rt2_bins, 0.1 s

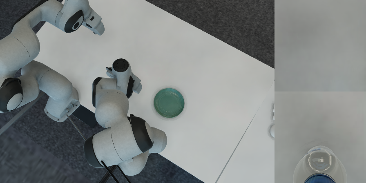R 215 -30 137, 0 0 -100, 0 -100 0, 61. L 332 254 305, 3 3 -100, -2 -100 -3, 78. Camera -76 -305 1414, 22 15 -96, 53 -85 -1

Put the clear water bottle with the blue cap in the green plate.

0 128 128 128 128 128 128 46 128 128 128 128 128 128 0
